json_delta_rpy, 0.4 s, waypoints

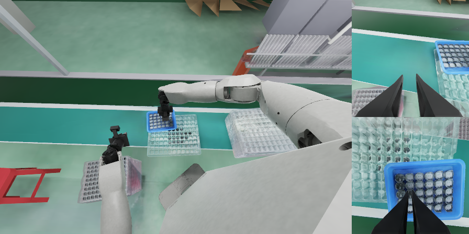R 536 -173 93, -28 19 -94, 55 83 0, 8. L 592 118 143, 65 -39 -65, -52 -86 0, 28. Base. Head -38 63. Camera 185 10 900, 35 -27 -90, -62 -78 -1

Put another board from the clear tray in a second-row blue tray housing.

{"right": {"position": {"x": -3.5, "y": 3.0, "z": -7.0}, "rotation": {"roll": -0.3, "pitch": 0.4, "yaw": 0.4}, "grip": 0.00}, "left": {"position": {"x": 0.0, "y": 0.1, "z": -0.1}, "grip": 0.33}}
